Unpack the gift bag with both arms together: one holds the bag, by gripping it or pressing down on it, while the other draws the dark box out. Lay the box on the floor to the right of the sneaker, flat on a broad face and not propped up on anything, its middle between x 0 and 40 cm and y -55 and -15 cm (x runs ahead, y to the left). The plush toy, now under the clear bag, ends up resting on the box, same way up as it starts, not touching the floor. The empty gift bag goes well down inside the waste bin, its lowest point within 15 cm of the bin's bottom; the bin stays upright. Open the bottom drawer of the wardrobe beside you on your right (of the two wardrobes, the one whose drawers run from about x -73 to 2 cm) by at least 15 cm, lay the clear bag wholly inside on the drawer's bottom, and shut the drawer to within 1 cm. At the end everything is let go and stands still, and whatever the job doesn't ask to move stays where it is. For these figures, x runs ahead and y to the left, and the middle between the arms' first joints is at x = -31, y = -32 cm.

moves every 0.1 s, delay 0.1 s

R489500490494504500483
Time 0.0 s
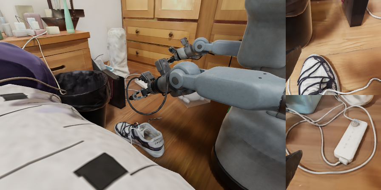C530 R530584513430557544552498585102e665545442 L491592404443558558571499570101e589534294

R478499479489509500483
R478495481491506502488
R478495482491506502500e479505499
R478498481489510500500e479502514
R478496480492505500500
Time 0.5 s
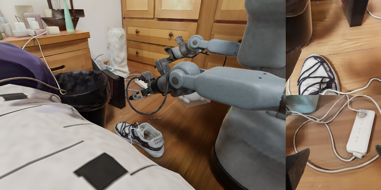C530 R521585505437565543565514575086e655548437 L491592404443558558571499570101e589534294

R478497480492505500500
R477500479488509500500
R478497480492505501500e479501506
R482498485494503499500e481500508
R482502484492504497500
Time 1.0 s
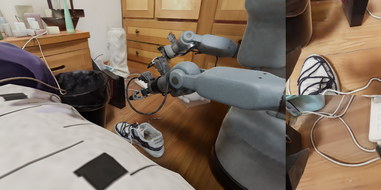C530 R512585497442571539572524565086e643549441 L491592404443558558571499570101e589534294

R478501479492500497500
R482503482494497496500e483495526
R491506492498494494500
R493507493500491493500
R497509496502487491500e499477563
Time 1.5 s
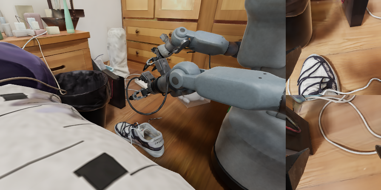C530 R504587488446580527570525567086e636545453 L491592404443558558571499570101e589534294

R499510498503484491500e499469571
R501509503505484491500
R501510500504483491500
R501510498504483491500e485454558
R502510503505484491500
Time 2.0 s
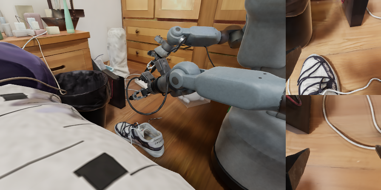C530 R504593485453587515551513585086e632528481 L491592404443558558571499570101e589534294

R501510502505483491500
R502511500504483490500e470445539
R503511504505484490500e466442534
R502510506505484491500
R507510506504484491500
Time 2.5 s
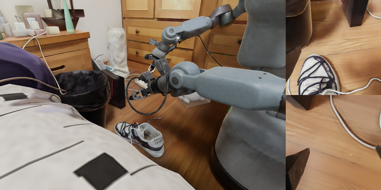C530 R504599482464593507525502597086e620504500 L491592404443558558571499570101e589534294

R511509505504485491500e468449512
R522508510504488491500
R531506512503489491500
R537506512501492492500e498465509
R537503512501494493500
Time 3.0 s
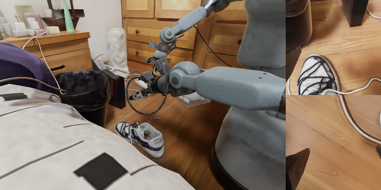C530 R516603484477597503503498600086e611485506 L491592404443558558571499570101e589534294

R536502512501495494500
R536502509500495495500
R536502508499496495500
R538502509499496494500e506478505
R523501506500497496500e497479502
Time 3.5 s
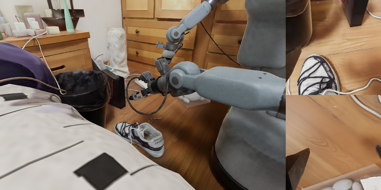C530 R534605488487599500495499600086e616475509 L491592404443558558571499570101e589534294

R523501507501497496500
R530502507500496496500
R538503509500496494500
R525502506500498496500e495480500
R522500504499497497500e491477499
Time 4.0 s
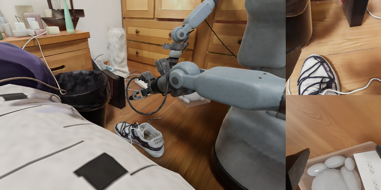C530 R547606491493600500491500600086e618468511 L491592404443558558571499570101e589534294

R530500509500495495500
R538503511500496494500
R524502505500498496500
R524501505500498496500e492483497
R530501507500496496500e490479497
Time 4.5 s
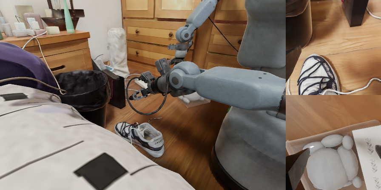C530 R560607494500600498485502599086e618461511 L491592404443558558571499570101e589534294

R539502512501495494500
R525501507500498496500
R523501505499498496500
R530501507499496496500e490484495
R539502509500496494500e487482494
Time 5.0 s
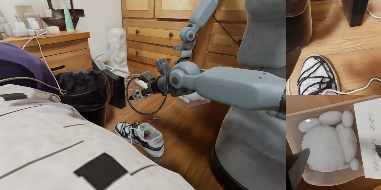C530 R575608497507600498479504598086e616455510 L491592404443558558571499570101e589534294

R526500508501497495500
R524501506500498496500
R529502507499496496500e491491496
R535502508500496495500e488490495
R526501507501497496500
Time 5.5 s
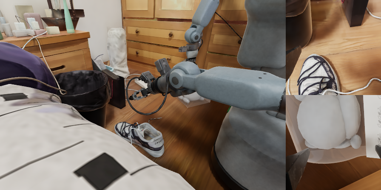C530 R590609501516599499473506596086e612450508 L491592404443558558571499570101e589534294

R520501504500498497500
R518501504499498497500e491496496
R518500505499498497500e489495495
R515500506
R511500505501499499500
